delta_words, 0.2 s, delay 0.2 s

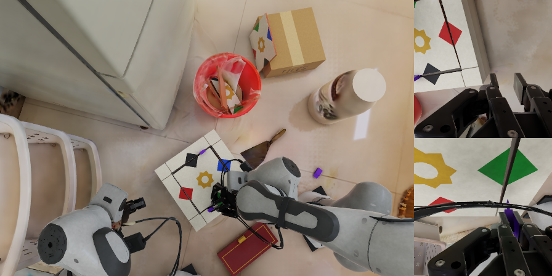R 70 953 -127, -57 71 -41, 58 0 -81, 10. L -172 843 -100, 23 97 9, -90 25 -35, 25. Camera 1100, 5 99 12, 100 -5 0

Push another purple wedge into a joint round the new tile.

R left 4 down 6 away 2 tipaway 0 close 10 L right 1 near 1 close 1
